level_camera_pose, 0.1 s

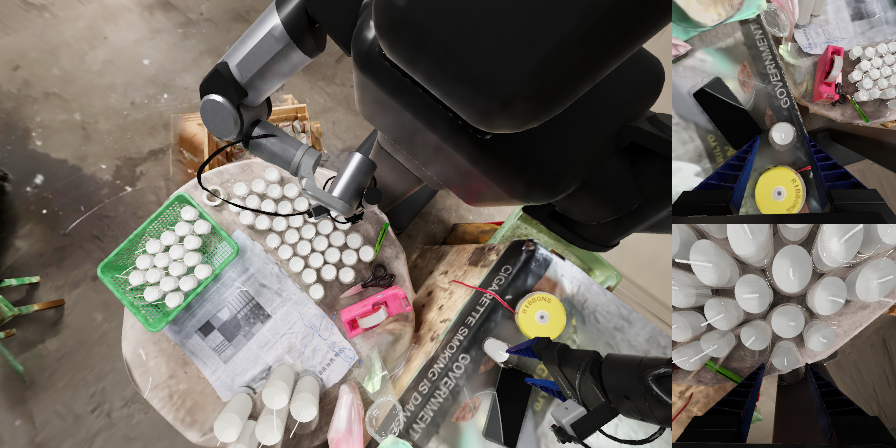R 45 806 132, 0 100 0, -33 0 94, 61. L 380 567 -243, -40 88 -25, -53 0 85, 66. Camera 869, 0 100 9, 100 0 0
R511702283500600500467500594061 L595642189460588475447500585066

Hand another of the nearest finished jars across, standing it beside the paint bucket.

R511704283500600500467500594060
